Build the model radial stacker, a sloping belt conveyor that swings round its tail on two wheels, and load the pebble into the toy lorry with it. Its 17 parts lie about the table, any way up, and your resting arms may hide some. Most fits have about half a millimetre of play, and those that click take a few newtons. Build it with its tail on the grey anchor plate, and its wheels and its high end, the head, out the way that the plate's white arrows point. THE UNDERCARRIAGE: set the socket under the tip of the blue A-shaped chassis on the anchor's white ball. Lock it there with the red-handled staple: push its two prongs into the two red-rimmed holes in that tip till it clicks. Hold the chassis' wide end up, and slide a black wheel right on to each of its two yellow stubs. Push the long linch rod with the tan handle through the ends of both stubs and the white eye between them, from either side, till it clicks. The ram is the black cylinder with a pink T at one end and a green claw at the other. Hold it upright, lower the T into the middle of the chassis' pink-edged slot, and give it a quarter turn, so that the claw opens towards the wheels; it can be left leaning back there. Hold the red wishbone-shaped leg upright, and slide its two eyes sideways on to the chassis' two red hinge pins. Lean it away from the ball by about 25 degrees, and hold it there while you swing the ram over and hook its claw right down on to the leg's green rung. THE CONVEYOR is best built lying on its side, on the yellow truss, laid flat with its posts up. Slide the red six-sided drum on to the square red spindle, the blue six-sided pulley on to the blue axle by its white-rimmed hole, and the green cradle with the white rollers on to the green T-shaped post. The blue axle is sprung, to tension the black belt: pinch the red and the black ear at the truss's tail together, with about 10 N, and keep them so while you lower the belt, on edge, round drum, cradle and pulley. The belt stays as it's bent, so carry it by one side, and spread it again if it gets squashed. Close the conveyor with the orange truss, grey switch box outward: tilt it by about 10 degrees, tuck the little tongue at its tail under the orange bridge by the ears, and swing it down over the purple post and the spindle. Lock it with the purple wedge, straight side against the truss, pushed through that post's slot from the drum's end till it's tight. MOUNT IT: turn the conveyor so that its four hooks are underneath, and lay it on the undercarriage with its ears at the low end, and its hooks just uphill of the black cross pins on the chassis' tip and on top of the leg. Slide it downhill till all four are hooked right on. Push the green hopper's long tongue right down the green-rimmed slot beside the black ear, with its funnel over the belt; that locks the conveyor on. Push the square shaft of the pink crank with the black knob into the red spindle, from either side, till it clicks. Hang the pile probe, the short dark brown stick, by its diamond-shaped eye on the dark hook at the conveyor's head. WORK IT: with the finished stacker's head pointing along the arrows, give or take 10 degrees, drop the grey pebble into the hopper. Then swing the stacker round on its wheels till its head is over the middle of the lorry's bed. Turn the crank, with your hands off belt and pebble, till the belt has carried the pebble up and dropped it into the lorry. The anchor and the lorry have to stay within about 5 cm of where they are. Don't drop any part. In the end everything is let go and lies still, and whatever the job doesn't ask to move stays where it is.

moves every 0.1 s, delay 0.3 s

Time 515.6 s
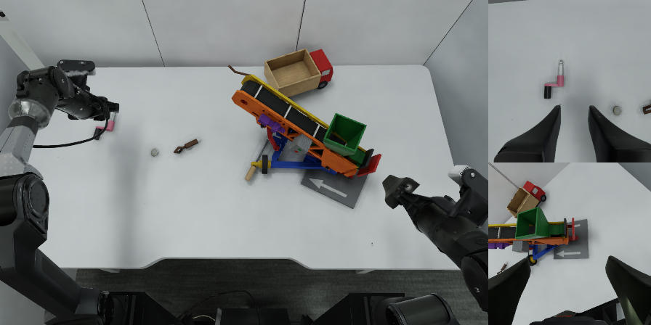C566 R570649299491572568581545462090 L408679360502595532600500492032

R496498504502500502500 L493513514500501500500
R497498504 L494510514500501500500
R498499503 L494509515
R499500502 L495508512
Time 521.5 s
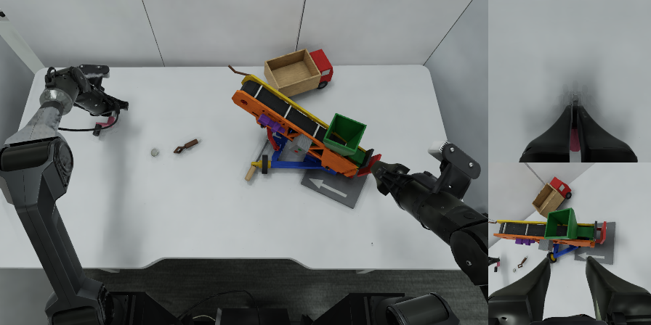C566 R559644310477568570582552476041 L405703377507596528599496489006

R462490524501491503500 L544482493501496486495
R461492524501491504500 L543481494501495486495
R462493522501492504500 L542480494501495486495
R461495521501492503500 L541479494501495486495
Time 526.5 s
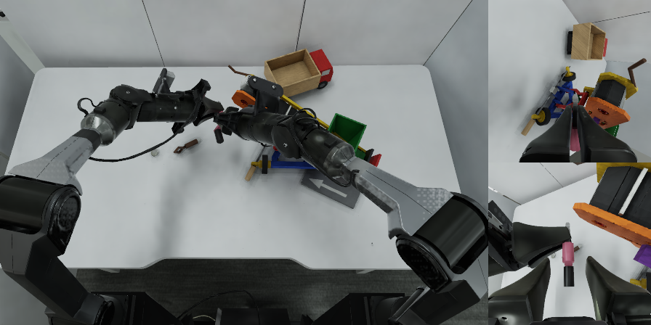C566 R488663347445567550581558511041 L482668356573558537552419527006

R492508505
R492508504
R492508504
R494507503499499500484
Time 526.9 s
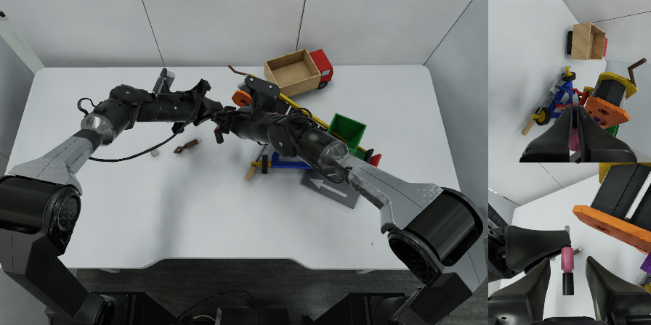C566 R487665349445567550581558511041 L482668356573558537552419527006

R495505502499499500484
R496504501500500499492
R497504501
R497504501
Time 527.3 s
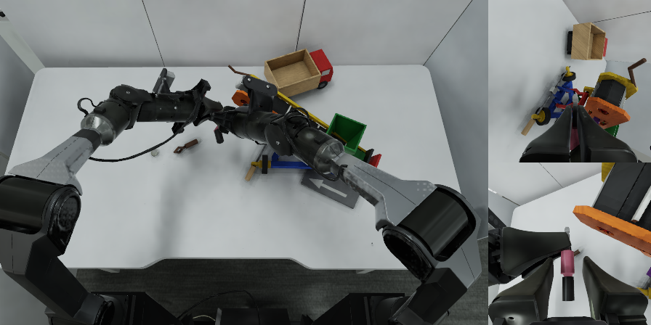C566 R486666350445567550580558511029 L482668356573558537552419527006

R497504501
R497504501500499499475
R498503500500499500475
R499502500500499500486
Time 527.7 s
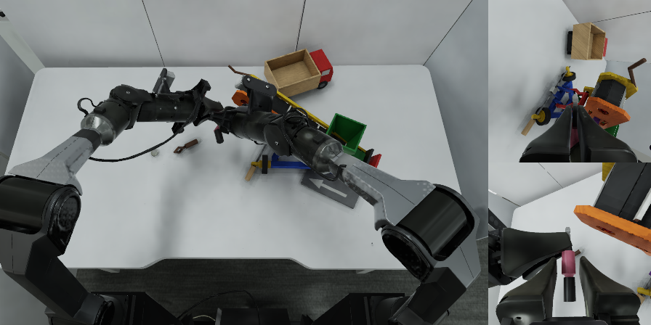C566 R485666350445567550580559510025 L482668356573558537552419526006

R500502500500499500486
R500501500500499499486
hold
hold
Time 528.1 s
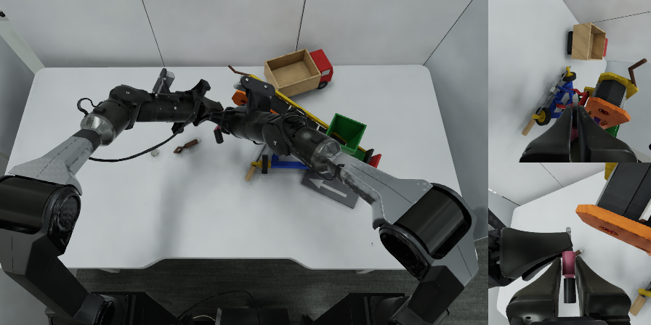C566 R485667350445567550580559511015 L482668356572558537552419527006

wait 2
L501499500500500499514
L501500500500500500514
L501500500500500500511
hold
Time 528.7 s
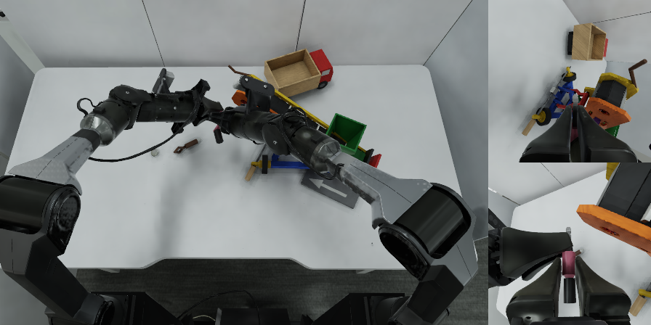C566 R485667350445567550580558511015 L482668356572558537552419527007

R500498500
R500498500
R500498500
hold
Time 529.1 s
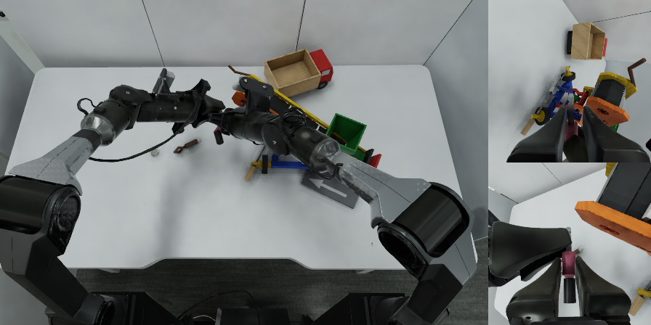C566 R485668350445567549581558512015 L482668356573558537552419527019

hold
hold
hold
hold
L490493496
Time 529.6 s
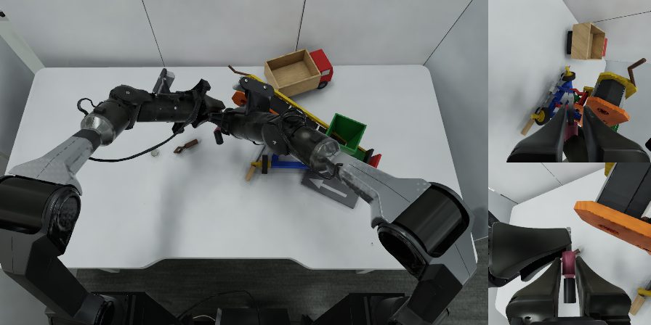C566 R485668350445567549581558511015 L483668356573558537552419527019

L480485491
L473480486
L468478484
L466483479499498503540
L466488474498496506540
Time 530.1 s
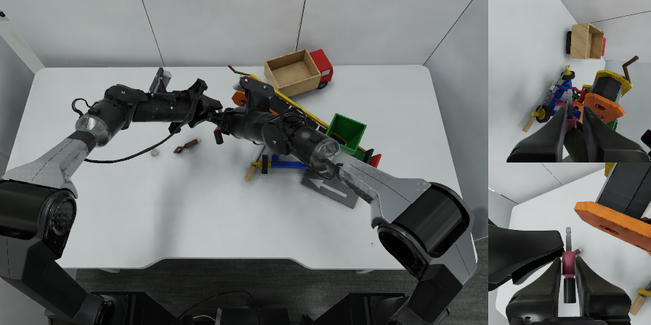C566 R485668350445567549581558511015 L480665354573558537552418526019

L467491472498495507540
L470491469499495508538
L472492466499495509525
L474492465500496509510
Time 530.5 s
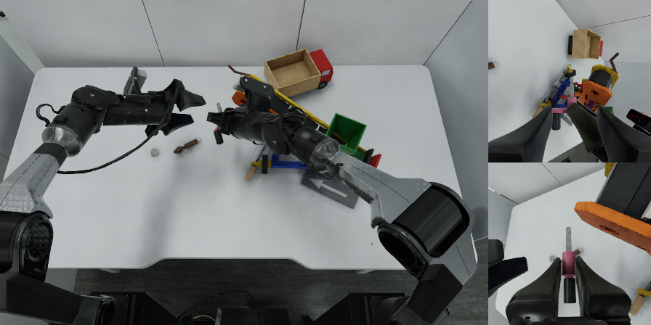C566 R485668350445567549581558511015 L470658348570560539554420526059

R502502485495502499490 L476493463500496510500
R504504471490503497490 L477495461501496510500
R505506461486504495490 L479496461501496510500
R507515458486503492490 L479498462502496510500
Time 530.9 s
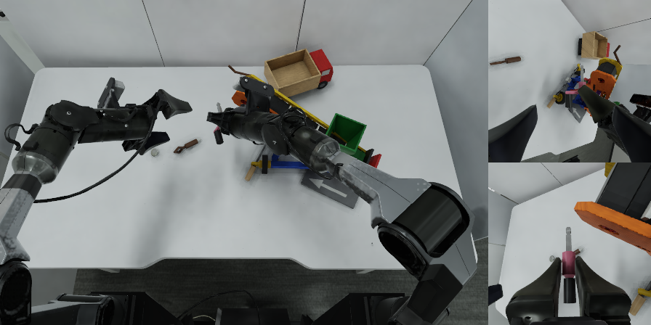C566 R485668350445567549581558511015 L461653337562565543560425527089

R508523458486502491490 L479499462503496511500
R509528458487502490490 L479500462503495511500
R507522470490502492490 L485501474502496508500
R510522471491502491490 L483502475502496508500
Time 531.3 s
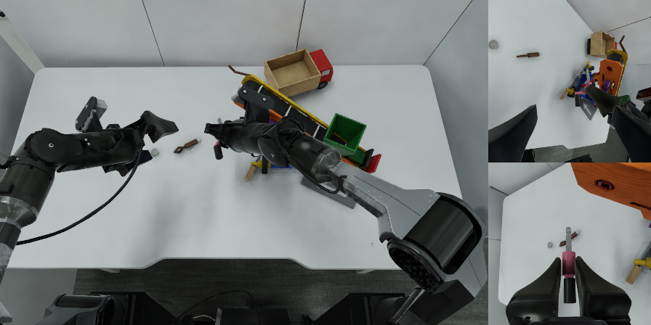C566 R485668339450575543583555501015 L455650324553570548567431526090

R512525470491503489490 L482503472503496509500
R515529465490503487490 L478504467504495511500
R512524473492503490490 L483504476503496509500
R516525475492504489490 L481505479504495509500
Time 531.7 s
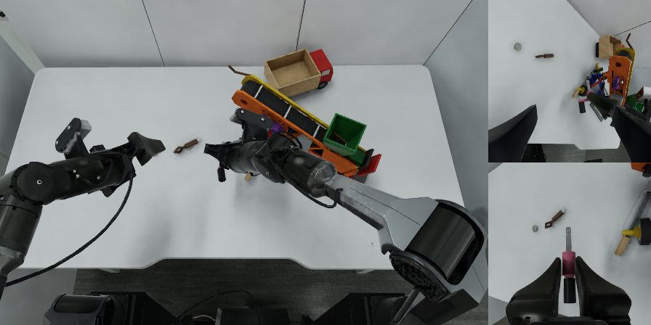C566 R487675328457583535588548494015 L450648315544572554573437526090

R519527474492504487490 L477505479505493510500
R522530471492505485490 L474505478506492511500
R525533473493506483490 L470504484505490511500
R526533478494507482490 L469504490504490511500
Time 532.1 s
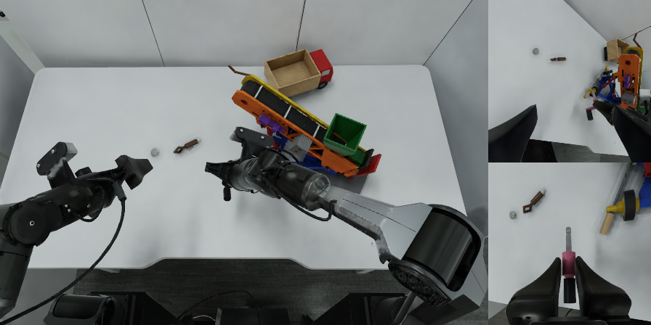C566 R490681320467590530592538488015 L444648306534573560578443525090

R525532482494507483490 L472504494503490509500
R522527487495506486490 L478504496502492507500
R520524491496505488490 L486504498501495504500
R519522494497505489490 L493503500500497502500
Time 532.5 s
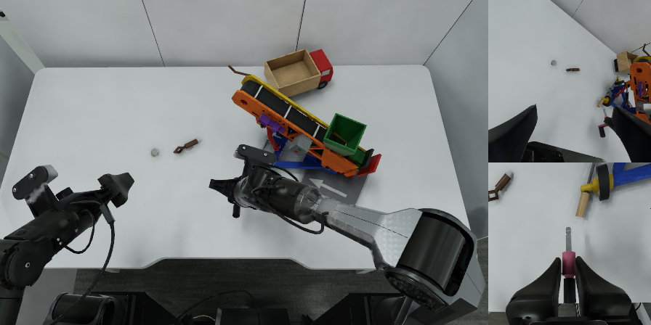C566 R495688312482595526595524481015 L436648300519571568582450528090

R518521496497505489490 L497503501
R517519496497505490490 L497503501
R516518496497504491490 L498503501
R514516496498504492490 L498503501
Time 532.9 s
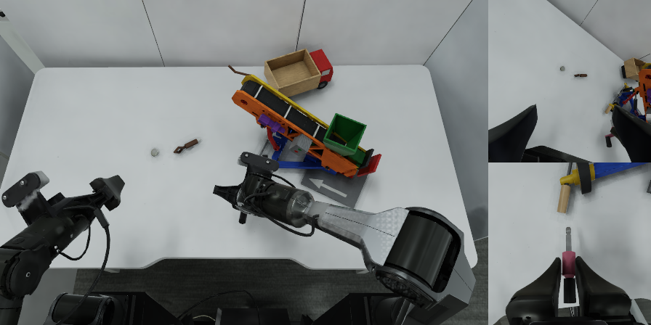C566 R499693310491596525596515476015 L432648299513570570583453531090

R513515496498504492490 L499502501
R514515496498504491490
R513514496498503492490
R511511496498502494490
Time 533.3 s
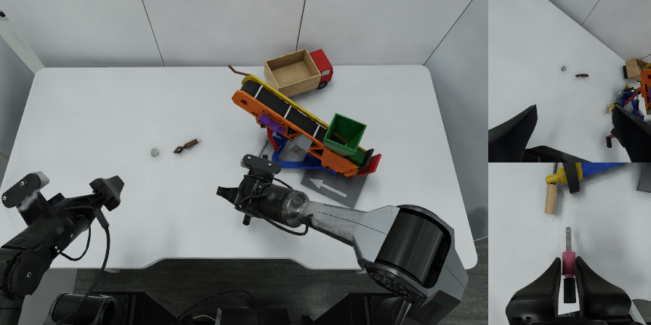C566 R501696310497597524595510472015 L432649299513570570583454532090

R508508497498501495490
R508508497498501495490
R508508497498500495490
R507507497498500496490
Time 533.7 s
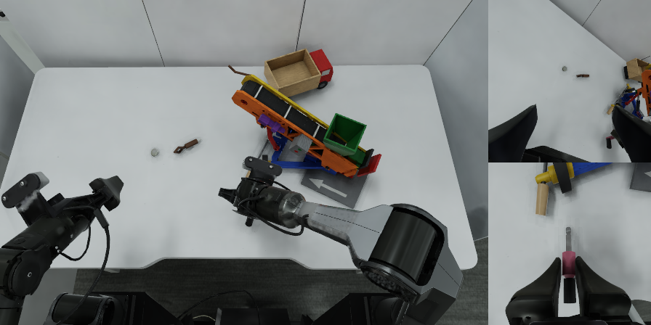C566 R503698310501597524595506469015 L431649299512570570583454532090

R505505497498500497490
R504503498
R503502499
R501502499
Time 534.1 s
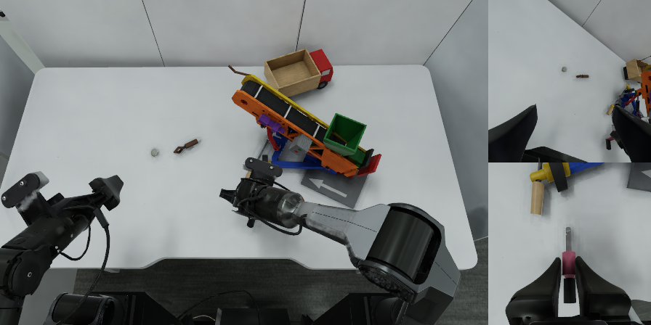C566 R504699310504597523595504469015 L431649299512570570583454532090

hold
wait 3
R500504500
R500508500501501500490
R500509500
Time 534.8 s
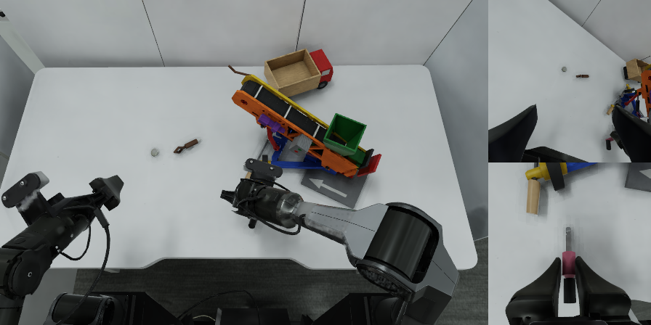C566 R505700309505597522595502469015 L431649300512570570583454532090

R499509500
R498508501
R497507501
R497507501
R497506501
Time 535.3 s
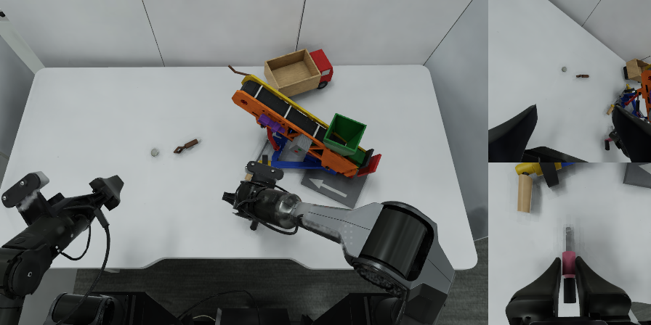C566 R506702309507597522595500468015 L431649300512570570583454532090

R497505501
R498503501
R498503501
R498503501
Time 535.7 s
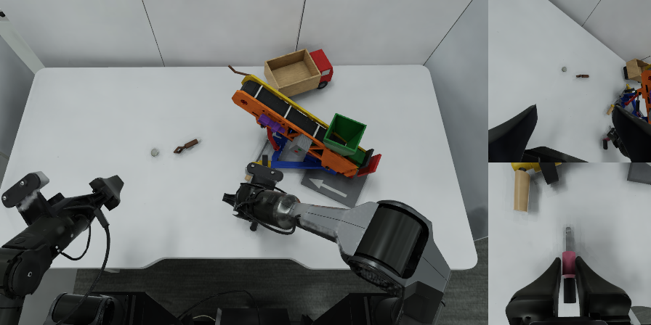C566 R506704309507597522595501468015 L431649300512570570583454532090

R498503500
R498502500
R498503500
R498502500
R498502500
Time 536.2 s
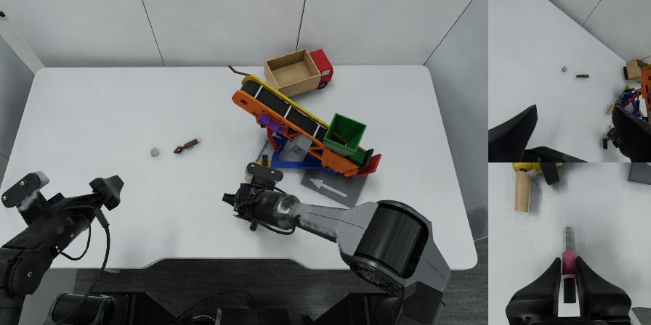C566 R506704309507597522595501468015 L431649300512570570583454532090

R499502500
hold
hold
hold
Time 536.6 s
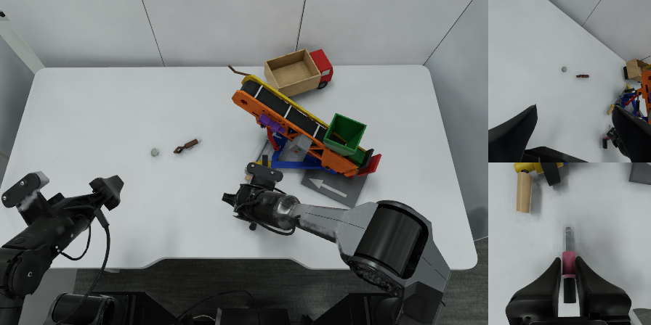C566 R505705309506597523595502468015 L431649300512570570583454532090

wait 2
R500501499500499500514
R500501499500499500512
R500501500500500500510
R500496501
R500494502
R500494502
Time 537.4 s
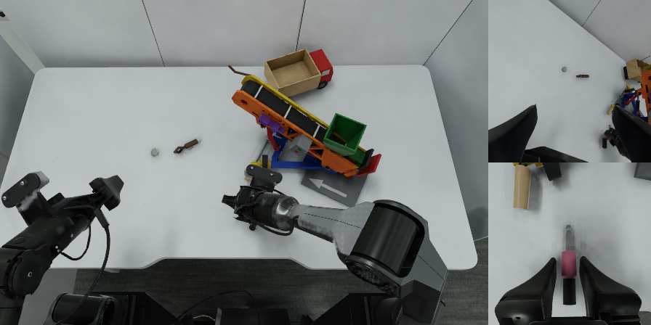C566 R505707309505597523595502469026 L431649300512570570583454532090

R500494501
R499494502
R499495502
R498496502
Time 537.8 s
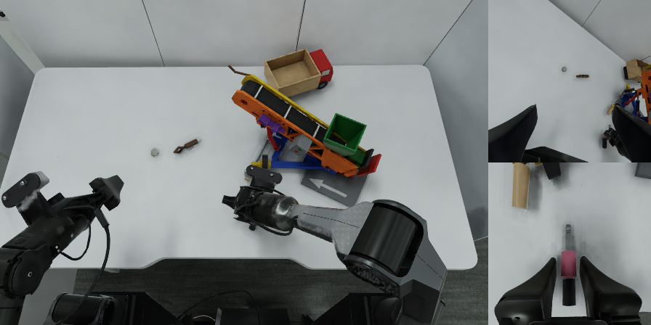C566 R505707309506597522595501469027 L431649300512570570583454532090

R499497501
hold
hold
hold
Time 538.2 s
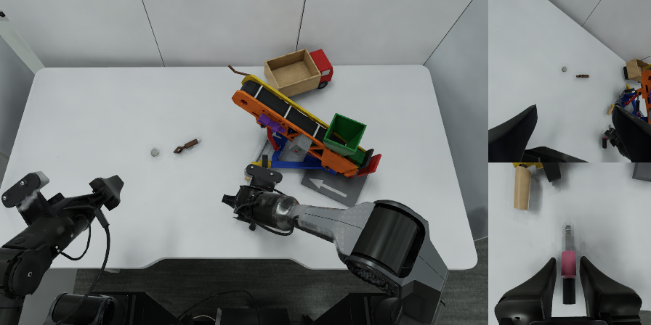C566 R505706309506597523595502469027 L431649300512570570583454532090

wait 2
R499487496
R498474493
R504464496500501501500
R511461501500501503500
